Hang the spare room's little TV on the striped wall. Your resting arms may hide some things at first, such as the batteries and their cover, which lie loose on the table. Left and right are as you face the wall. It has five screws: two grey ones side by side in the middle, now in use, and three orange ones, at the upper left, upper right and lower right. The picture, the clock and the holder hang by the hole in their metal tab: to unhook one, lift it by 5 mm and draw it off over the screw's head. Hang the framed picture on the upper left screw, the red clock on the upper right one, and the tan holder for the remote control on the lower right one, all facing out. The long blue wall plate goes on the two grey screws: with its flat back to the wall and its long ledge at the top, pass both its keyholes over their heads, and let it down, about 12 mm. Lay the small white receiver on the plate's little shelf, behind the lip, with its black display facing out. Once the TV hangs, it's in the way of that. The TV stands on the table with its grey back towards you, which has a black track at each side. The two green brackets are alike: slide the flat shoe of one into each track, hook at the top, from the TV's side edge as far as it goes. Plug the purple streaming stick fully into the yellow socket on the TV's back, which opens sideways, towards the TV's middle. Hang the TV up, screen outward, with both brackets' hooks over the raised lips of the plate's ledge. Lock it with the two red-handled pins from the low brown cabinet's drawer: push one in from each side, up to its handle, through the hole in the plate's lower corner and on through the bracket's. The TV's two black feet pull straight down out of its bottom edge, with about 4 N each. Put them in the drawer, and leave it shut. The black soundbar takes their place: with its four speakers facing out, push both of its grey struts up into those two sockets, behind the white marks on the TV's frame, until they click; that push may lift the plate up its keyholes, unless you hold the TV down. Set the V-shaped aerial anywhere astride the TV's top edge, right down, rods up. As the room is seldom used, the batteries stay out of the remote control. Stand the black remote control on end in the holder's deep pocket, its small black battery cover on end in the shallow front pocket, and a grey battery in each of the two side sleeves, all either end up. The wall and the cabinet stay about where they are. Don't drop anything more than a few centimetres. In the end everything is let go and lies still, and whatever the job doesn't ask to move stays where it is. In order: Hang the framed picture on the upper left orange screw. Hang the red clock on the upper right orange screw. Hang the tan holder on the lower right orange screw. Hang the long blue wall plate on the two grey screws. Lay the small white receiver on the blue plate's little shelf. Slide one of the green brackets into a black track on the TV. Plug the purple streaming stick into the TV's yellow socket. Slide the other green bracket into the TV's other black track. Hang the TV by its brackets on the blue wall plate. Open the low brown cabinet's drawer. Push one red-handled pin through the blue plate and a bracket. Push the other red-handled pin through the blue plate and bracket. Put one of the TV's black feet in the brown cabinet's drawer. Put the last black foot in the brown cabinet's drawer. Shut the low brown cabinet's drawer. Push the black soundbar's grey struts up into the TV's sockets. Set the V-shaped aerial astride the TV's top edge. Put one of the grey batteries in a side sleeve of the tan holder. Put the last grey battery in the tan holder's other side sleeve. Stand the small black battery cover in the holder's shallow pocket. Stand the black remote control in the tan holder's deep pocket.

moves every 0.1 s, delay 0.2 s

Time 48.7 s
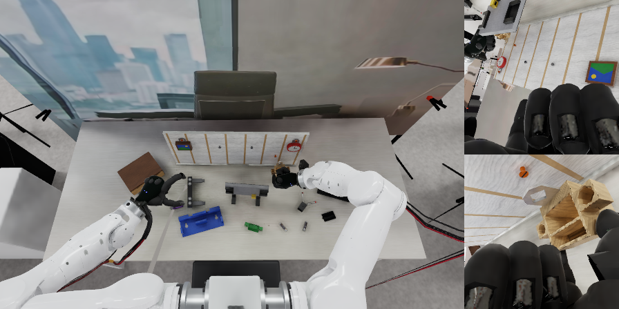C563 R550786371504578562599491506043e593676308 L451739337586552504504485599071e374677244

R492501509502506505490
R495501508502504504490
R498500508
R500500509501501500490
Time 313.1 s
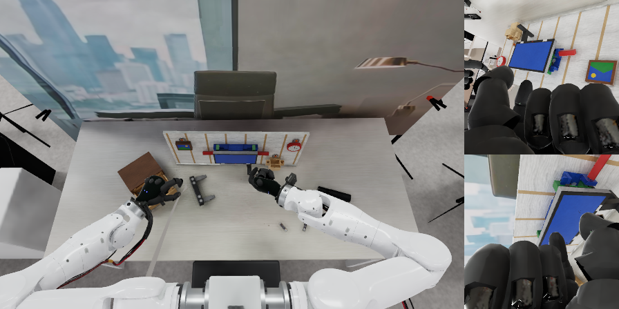C563 R526746357503563578594525476026e621696271 L451739337585552505503484599015e374674246

R492531511506497492500
R491532513508497490500
R491531510506496492500
R491530510506496492500
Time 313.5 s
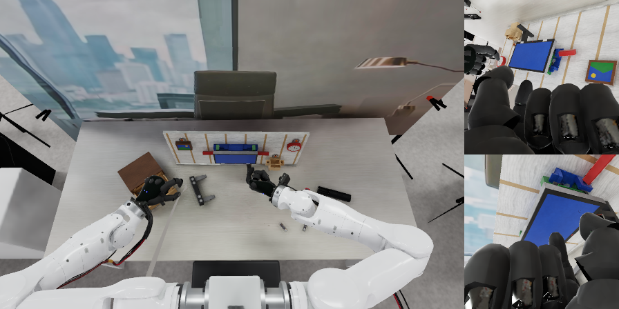C563 R523759363508551586598513484026e616702279 L451739337585552505503484599015e374674246

R491533512508496490500
R491530510507497491500
R491527509506497493500e484518509
R492524508505497494500e485517507
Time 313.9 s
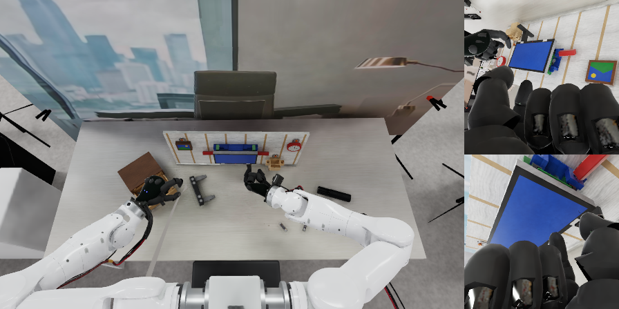C563 R521770368509540591599501489026e610708285 L451739337585552505503484599015e374675246

R494522507504498495500
R494517505504498495500
R495513503502498497500
R496511502502498498500
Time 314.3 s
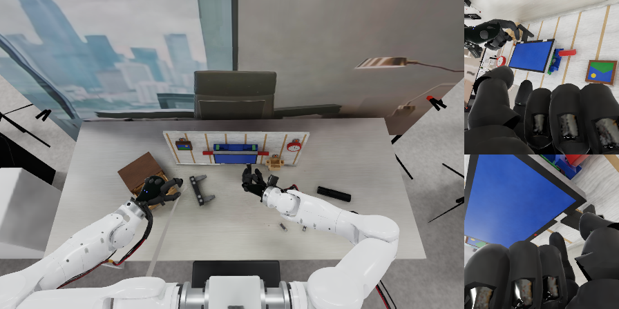C563 R519778372509532594599493493026e605713288 L451739337585552505503484599015e374675246

R497509502502499497500
R497509501501499497500
R497508501502499498500
R497508501502499498500
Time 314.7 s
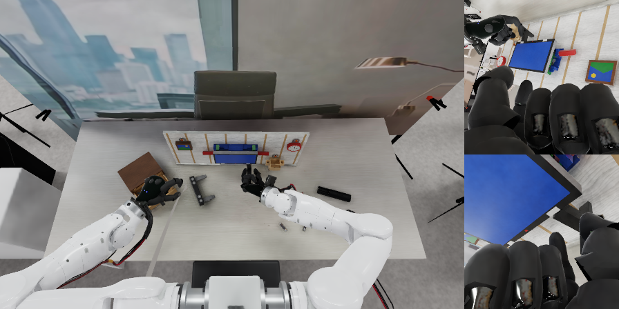C563 R518781373509529595599490494026e602714290 L451739337585552505503484599015e374675246

R497509501
R497507501501499499500
R498505499
R498503498
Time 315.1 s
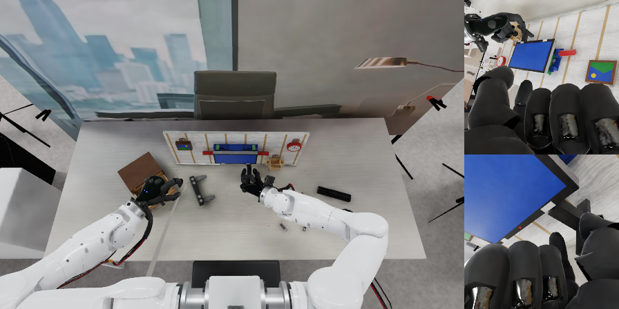C563 R517784375509527596599487495026e600716291 L451739337585552505503484599015e374675246

R499502498
R499501499
R499501499
R499501499
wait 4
R500501505500500502500
R500502509500500503500
R500502510500501503500
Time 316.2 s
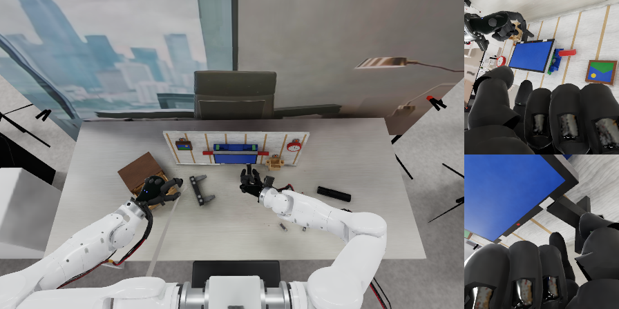C563 R517785375508526596599488495026e599716291 L451739337585552505503484599015e374675246

R500500507
R500500506
R500500507
R500499509
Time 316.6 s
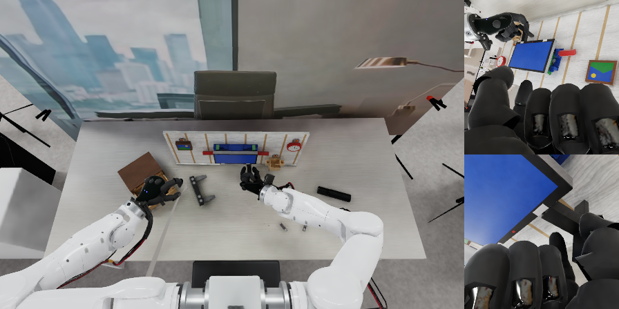C563 R517785378508527596599491495026e598717292 L451739337585552505503484599015e374675246

R500497509
R500497507
R499497504
R499498502
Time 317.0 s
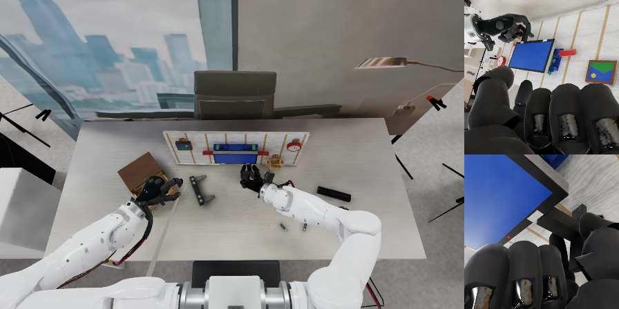C563 R517786380508527596599491494026e597718293 L451739337585552505503484599015e374675246

R499498502
R500498502
R500497502
R500498502
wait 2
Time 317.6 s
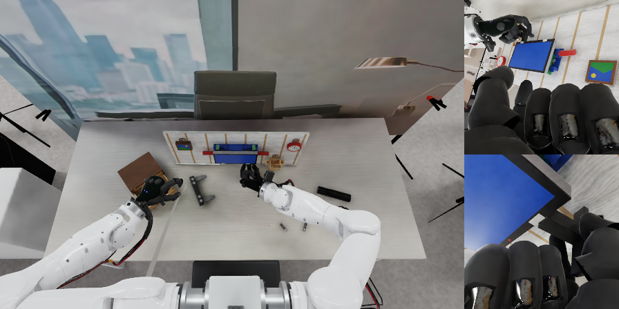C563 R517785381508527596599491494026e597718293 L451739337585552505503484599015e374675246

hold
R500500500500500501473
R500500500500500501473
R500500500500500500487
R500500500500500500487
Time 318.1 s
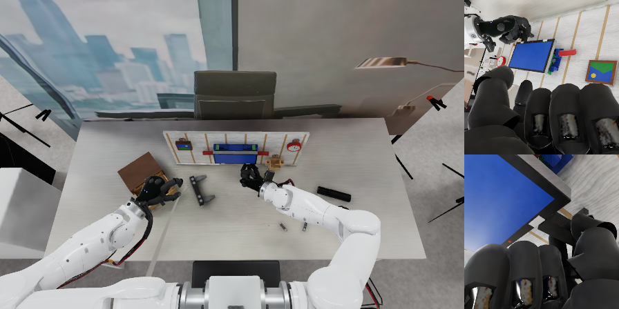C563 R517785381508527596599491495016e596718293 L451739337585552505503484599015e374675246

R500500499500500500487
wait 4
R500502500
R501504500
R501506500
R501507500
R501508500
R501508500
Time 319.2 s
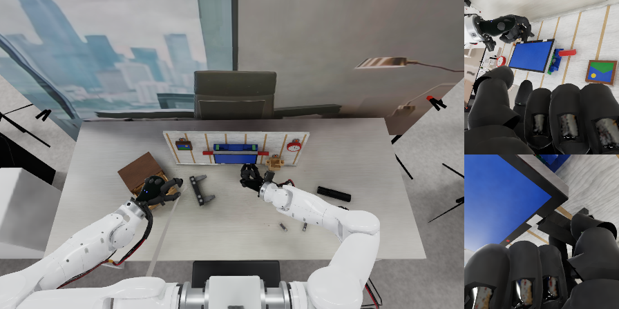C563 R517786381508527596599492494016e596718293 L451739337585552505503484599015e374675246

R501509499
R501509499
R501509499
R501509499
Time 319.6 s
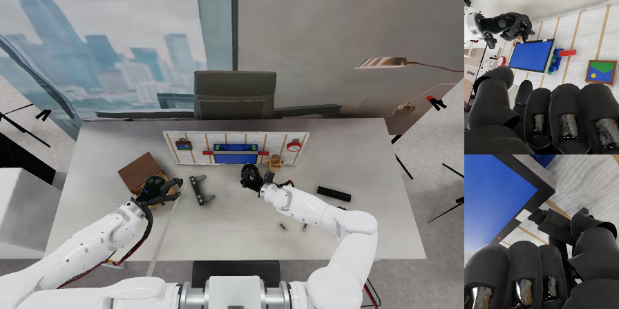C563 R518789381508527596599492494016e595719293 L451739337585552505503484599015e374675246

R500506499
R500504499
hold
hold
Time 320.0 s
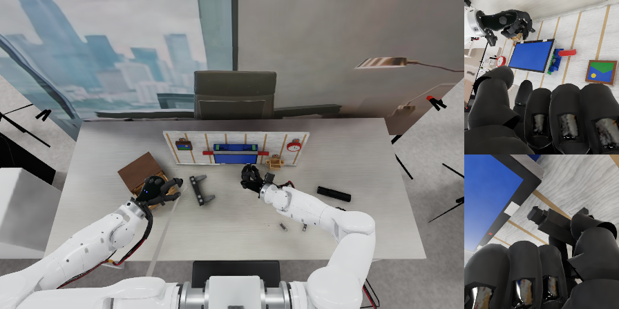C563 R518791381508527596599491494016e594720293 L451739337585552505503484599015e374675246

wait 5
R508499490498503499490
R516497480496506499490
R521496472494509499490
R522495470493511499490
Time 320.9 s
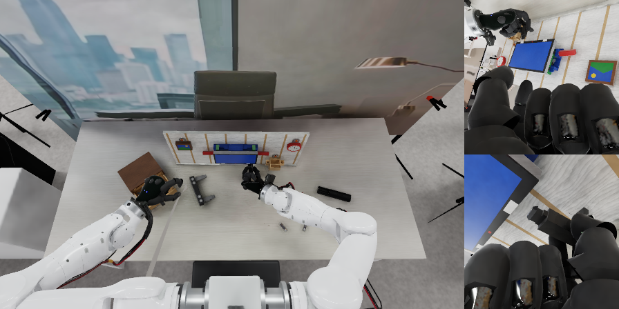C563 R521791377512529595599490490016e597719291 L451739337585552505503484599015e374675246

R518493472493509500490
R515490472492510502490 L500505502503501504500
R514487470491513502490 L499510505507503507500
R508490477493509502490 L499507505505502505500
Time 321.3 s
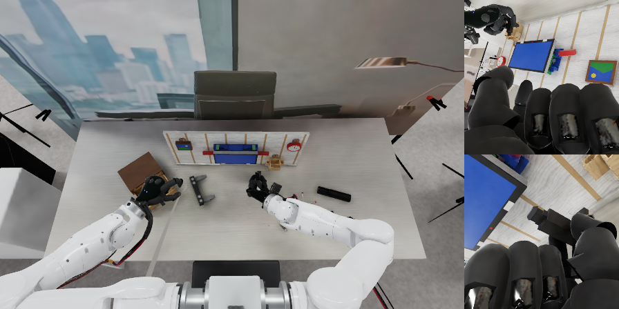C563 R529789366527539588596488476016e605716285 L451740337584554505505483598015e374676246

R502488479493509503490 L498510508507501507500
R502485476490514504490 L498515510511503511500
R493480474489514506490 L498517512512504512500
R489479476489513507490 L497516513513504512500
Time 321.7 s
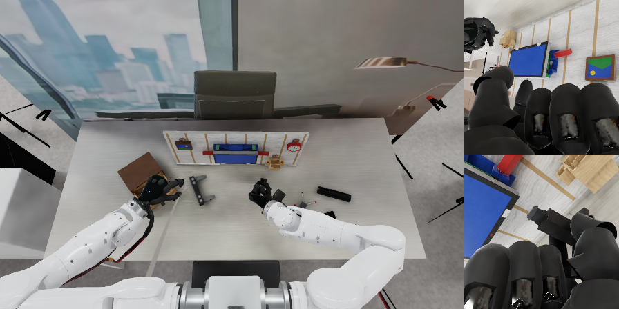C563 R532785357538549578592487463016e609714281 L451744339578562508511474596015e374680247

R483478480490513508490 L498516511513504512500
R480478482490513509490e491515499 L500516509513503511500
R475478483490512510490e487518501 L503515505513503511500
R474478484490512510490 L504517501512504511500
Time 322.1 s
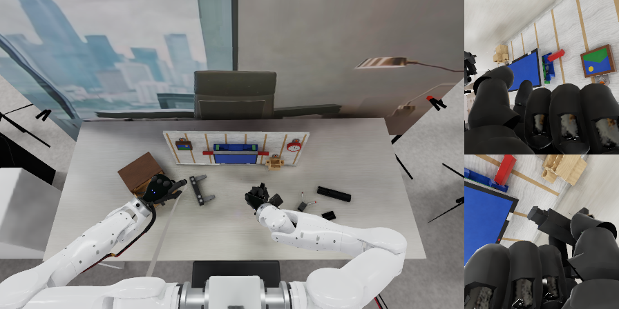C563 R527777347548567557582488444016e608717280 L450752344565574517525458587015e375688249

R472477485491512510490 L508517495512504511500
R472476486491512510490 L510516490513503510500
R472477485490512510490 L517515480514504509500
R472476486491513510490 L521515474514504509500
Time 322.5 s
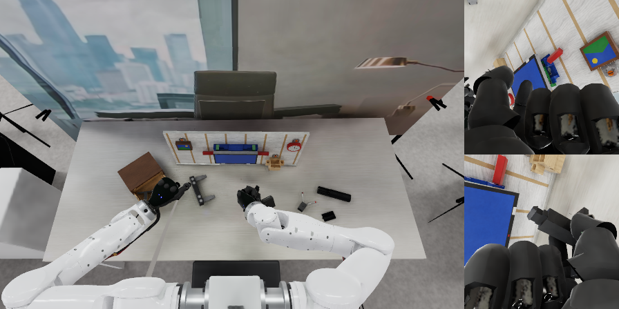C563 R519769340548580535571488430016e601724282 L452759343552580530538447576015e375694250

R474478487492512510490 L523512470511503507500
R475480488492510509490 L522510469508502505500
R481484491494507507490 L518507474506502503500
R479482490493509508490 L517505475505501502500
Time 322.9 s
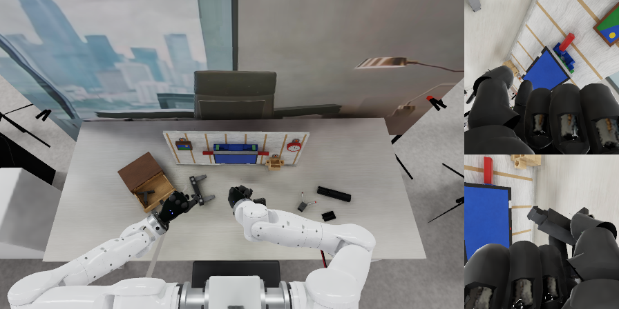C563 R510762335543589515558485420016e590730286 L461763332544579543548439563015e376697249

R478480487491512509490 L518504474506501502500
R476480489492511509490 L522504470506502504500
R478483491492510508490 L522504469507502506500
R483486494494508507490e484494515 L519501474507502504500
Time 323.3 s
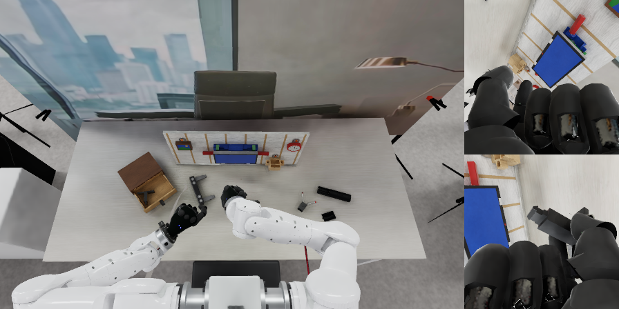C563 R503756330534594498547481414016e581732290 L468765322540577550554436555015e377699247

R482486495493510507490e496471532 L519500476508502506500
R483485496491513507490 L520499477510502511500
R483484502493513507490 L519497482510501512500
R483487503492513507490 L515495488510501512500
